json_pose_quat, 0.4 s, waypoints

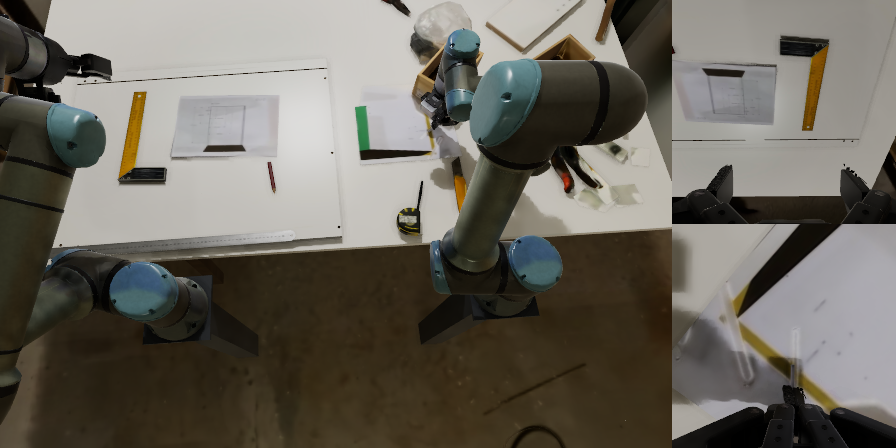R 483 -312 16, 0 0 -100, 75 66 0, 2. L 372 460 428, 48 -1 -88, 2 100 0, 88. Camera -225 23 1115, 36 -2 -93, -7 -100 0
{"right": {"position": [0.483, -0.312, 0.016], "rotation": [0.002, -0.410, -0.912, -0.001], "gripper": 0.002}, "left": {"position": [0.372, 0.460, 0.428], "rotation": [0.249, 0.007, 0.969, -0.002], "gripper": 0.088}}

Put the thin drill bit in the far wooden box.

{"right": {"position": [0.488, -0.323, 0.112], "rotation": [0.003, -0.413, -0.911, 0.000], "gripper": 0.000}}
